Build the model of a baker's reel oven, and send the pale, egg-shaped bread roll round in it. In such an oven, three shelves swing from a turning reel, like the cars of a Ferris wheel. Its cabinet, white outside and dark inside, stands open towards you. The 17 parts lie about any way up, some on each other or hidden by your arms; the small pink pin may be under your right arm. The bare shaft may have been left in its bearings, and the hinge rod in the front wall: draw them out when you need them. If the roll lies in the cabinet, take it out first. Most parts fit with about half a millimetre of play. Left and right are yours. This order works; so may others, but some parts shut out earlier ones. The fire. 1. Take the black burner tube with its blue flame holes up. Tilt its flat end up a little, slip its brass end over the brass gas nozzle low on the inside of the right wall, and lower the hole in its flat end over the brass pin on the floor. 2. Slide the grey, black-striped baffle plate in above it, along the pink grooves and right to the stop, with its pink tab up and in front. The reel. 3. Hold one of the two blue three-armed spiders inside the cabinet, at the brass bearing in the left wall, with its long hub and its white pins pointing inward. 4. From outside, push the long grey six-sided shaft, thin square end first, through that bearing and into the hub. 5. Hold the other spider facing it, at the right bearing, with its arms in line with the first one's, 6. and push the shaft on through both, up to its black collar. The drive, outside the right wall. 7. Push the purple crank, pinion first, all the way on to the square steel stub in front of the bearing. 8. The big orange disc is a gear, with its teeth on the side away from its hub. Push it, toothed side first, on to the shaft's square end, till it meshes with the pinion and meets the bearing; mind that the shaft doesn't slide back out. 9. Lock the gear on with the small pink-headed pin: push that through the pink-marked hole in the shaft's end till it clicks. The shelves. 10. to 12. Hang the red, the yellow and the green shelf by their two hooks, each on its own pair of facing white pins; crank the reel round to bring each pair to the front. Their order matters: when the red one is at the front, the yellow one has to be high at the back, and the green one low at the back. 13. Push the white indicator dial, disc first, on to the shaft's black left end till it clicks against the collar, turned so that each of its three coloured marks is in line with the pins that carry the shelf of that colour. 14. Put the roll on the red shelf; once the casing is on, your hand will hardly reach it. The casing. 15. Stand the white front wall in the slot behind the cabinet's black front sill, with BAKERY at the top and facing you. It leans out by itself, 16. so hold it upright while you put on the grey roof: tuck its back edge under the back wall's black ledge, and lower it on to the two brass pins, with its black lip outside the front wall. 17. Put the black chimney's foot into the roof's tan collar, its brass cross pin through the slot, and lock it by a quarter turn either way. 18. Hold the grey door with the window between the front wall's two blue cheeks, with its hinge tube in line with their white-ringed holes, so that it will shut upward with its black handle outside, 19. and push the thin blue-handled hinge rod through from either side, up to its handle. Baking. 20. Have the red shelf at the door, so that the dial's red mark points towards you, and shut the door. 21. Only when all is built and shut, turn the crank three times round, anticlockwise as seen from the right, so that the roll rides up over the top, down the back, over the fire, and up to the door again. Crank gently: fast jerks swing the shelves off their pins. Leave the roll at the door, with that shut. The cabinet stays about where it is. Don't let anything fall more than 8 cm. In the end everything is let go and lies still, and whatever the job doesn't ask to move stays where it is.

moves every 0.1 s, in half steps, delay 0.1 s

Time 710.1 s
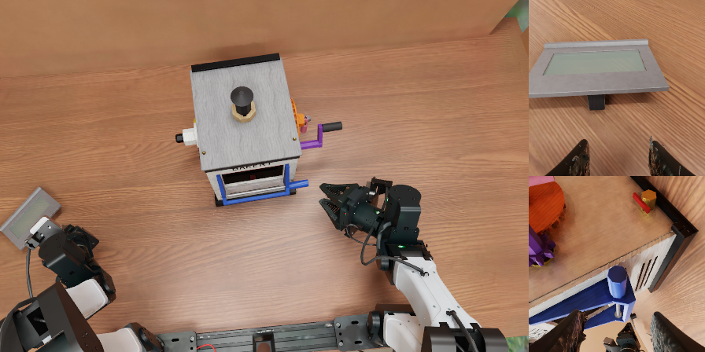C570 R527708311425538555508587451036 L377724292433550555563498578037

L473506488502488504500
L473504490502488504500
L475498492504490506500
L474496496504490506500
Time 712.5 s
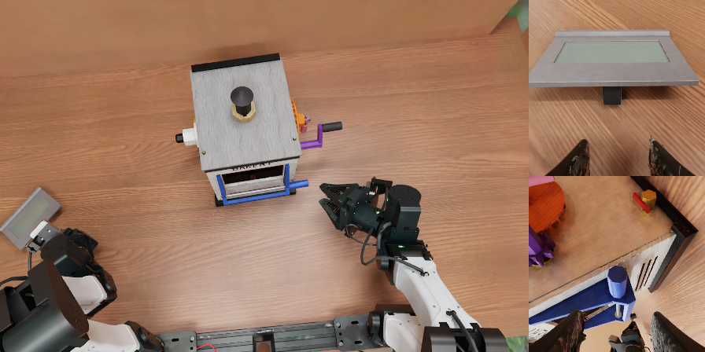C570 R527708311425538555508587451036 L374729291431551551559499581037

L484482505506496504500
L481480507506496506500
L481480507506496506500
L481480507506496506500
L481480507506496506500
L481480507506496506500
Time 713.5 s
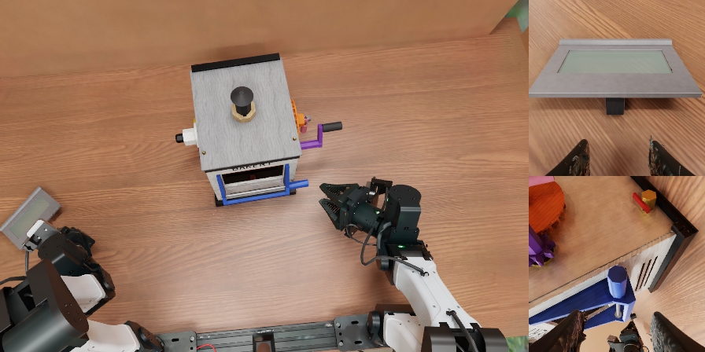C570 R527708311425538555508587451036 L372728291429549551557499582037

L498494500
R496502502 L494498502
R492502503 L492500503
R485508509 L485506507502500502500
R477514514 L481514511502500502500
R473520518 L479522513502500502500
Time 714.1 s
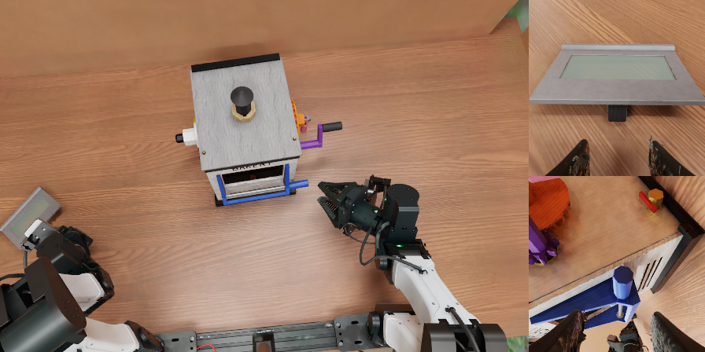C570 R526708312425537555508588453036 L370728292428548550556498583037

R470520522494502500500 L479524515
R472520524494502500500 L479524515
R474514528 L481520517500502500500
R476506528 L485514517
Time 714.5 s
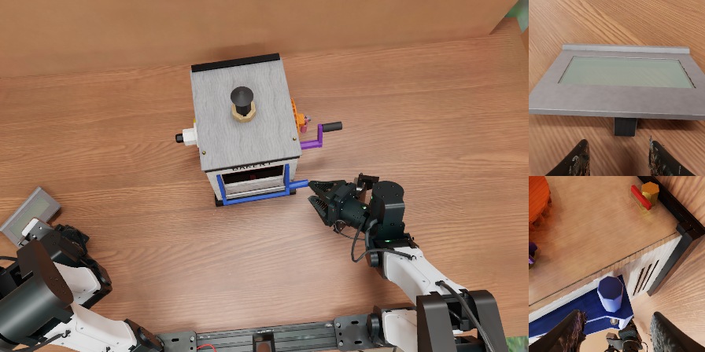C570 R521712314424538553509587451036 L366732293426546549554498584037

R478504526 L489514517
R486502521 L493510512
R489500519 L493508512
R489498519 L493508512498506500500
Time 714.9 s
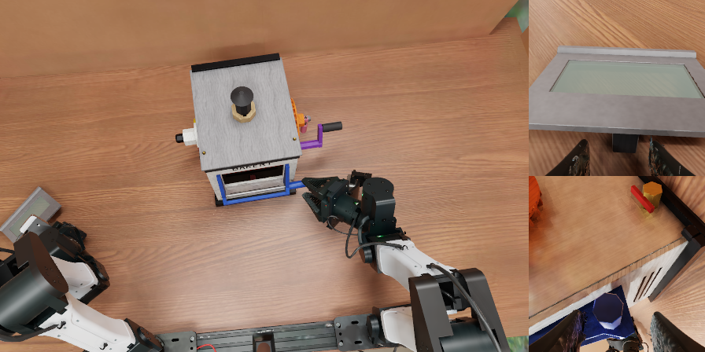C570 R518713316424539553509586450036 L364733295426546549554498584037

R489498517 L493508512498506500500
R491498515 L493512512498506500500
R491498513 L493512512498506500500
R493496514 L495510512498506502500
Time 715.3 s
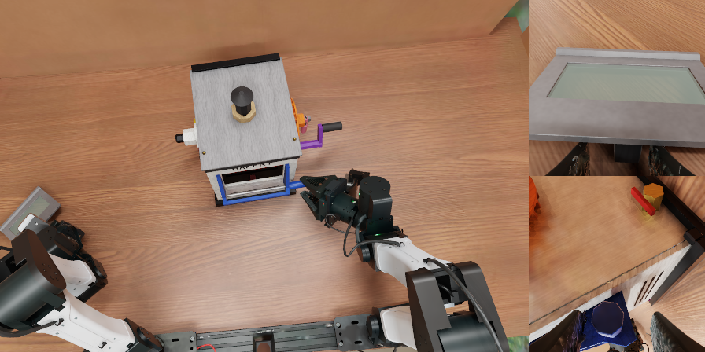C570 R517714317425539553509586450036 L362734296426546548553498584037

R493496512 L497506510498506502500
R495494512 L499504508498506500500
R495494512 L501504508498506500500
R495494512 L502504506498506500500
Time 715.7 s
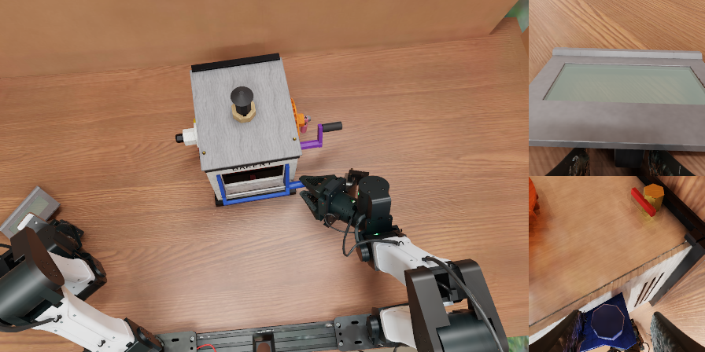C570 R517714318425539553509586450036 L361735297425546549554498584037

R495494510 L504504506498506500500
R495494510 L504504506498506500500
R495494510 L504504506498506500500
R495494510 L504504504498506500500
R495494510 L504504506498506500500
R495494510 L504504504498506500500
R495496508 L502504504
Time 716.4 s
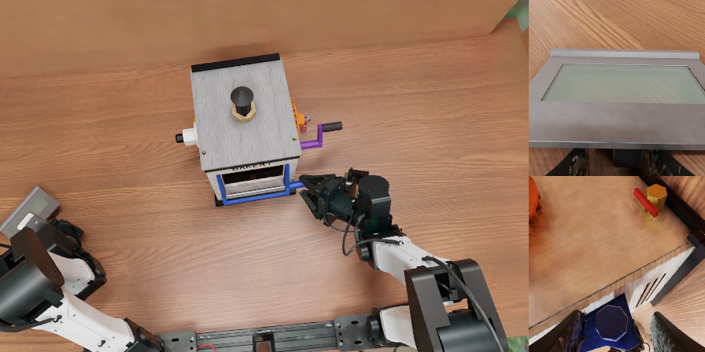C570 R517714318425539554509586450036 L361735297426546549554498584037

R498498506 L502504502
L502504504
L504504504
L504504502
L504504502
L504504504
L504504502
L504504502
L504502504
L504504502
L504504502
L504504504
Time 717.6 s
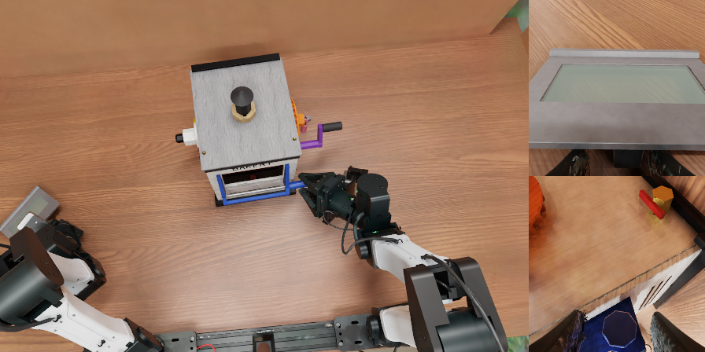C570 R516713319425538554508586450036 L361735297426546549555498584037

L504504502
L504504502
L504502502
L504504504
L504504506498502500500
L501506508498500500500
L501506510
L502506506
L504506502
L506506502
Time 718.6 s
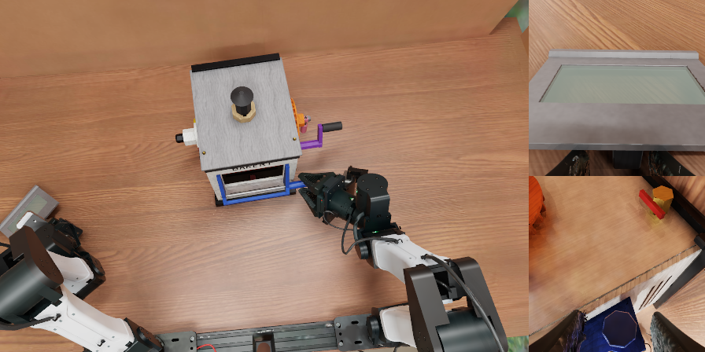C570 R516713319425538554508586450036 L360735298426545549554498584037

L506506502
L504506502
L504506502
L506506502
L506508502
L506506502
L506506502
L506506502
L506506502
L506506502
L506506502
L506506502
L506506502
L504504502
L502504502
L502502500
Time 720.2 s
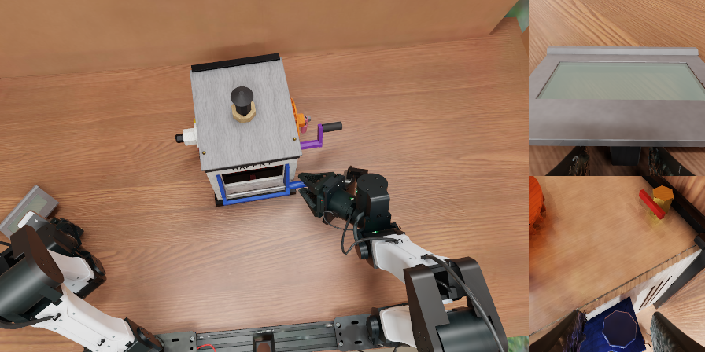C570 R516713319425538554508586450036 L361736298426546549554498584037

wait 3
L500502502
L500502504
L498502504500498500494
L498502506500498500494
L498502504500498500494
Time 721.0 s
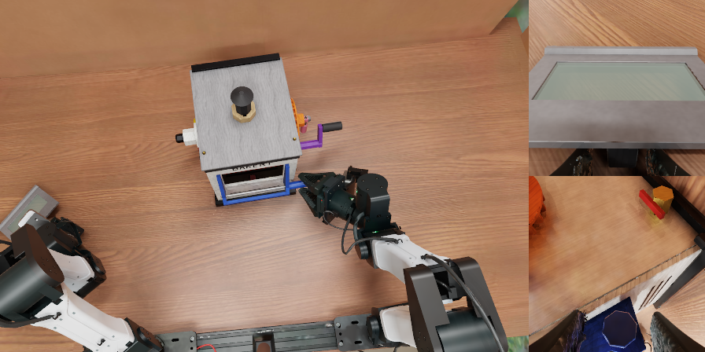C570 R516713319425538554508586450036 L360736299426546549554499584033

hold
hold
hold
hold
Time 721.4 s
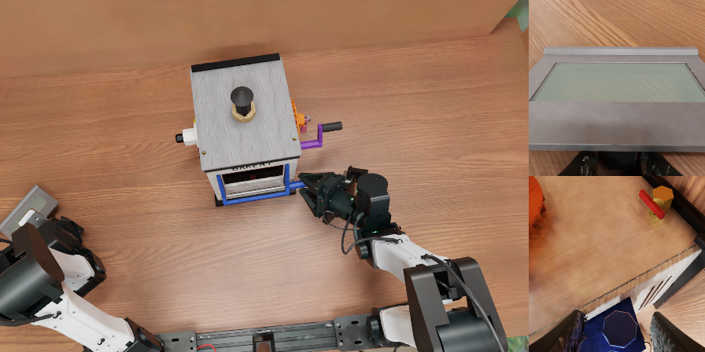C570 R516713319425538554508586450036 L360736299425546548554499584028

R500500500500500500464 L498500500500500500472
R500500500500500500464 L500500500500500500472
R500500500500500500485 L500500500500500500485
R500500500500500500485 L500500500500500500485
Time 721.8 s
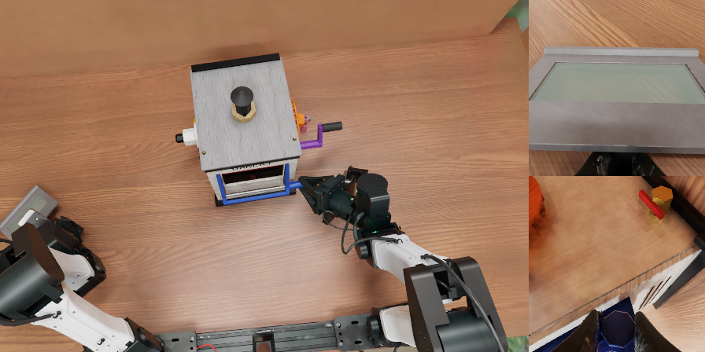C570 R516713319425538554509586450016 L360736299425546548554499584016

R500500500500500500485 L500500500500500500485
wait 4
R502500500 L500494500
L500490500
R506500500 L500476500
R510500501 L500462498
R516500501 L510446503500504498490
R520500501 L517430509502506498490
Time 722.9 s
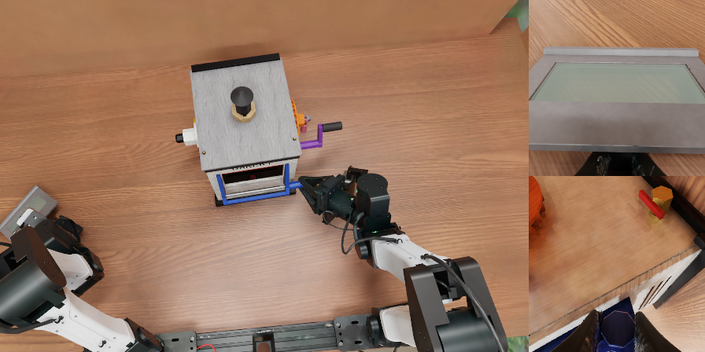C570 R516713319425538554508586450016 L361735299426549547553500585017

R526500504 L537418519502512496490
R530500504 L552412526504516494490
R524500502 L544422527508514497490
R524500502 L550428524508514495490
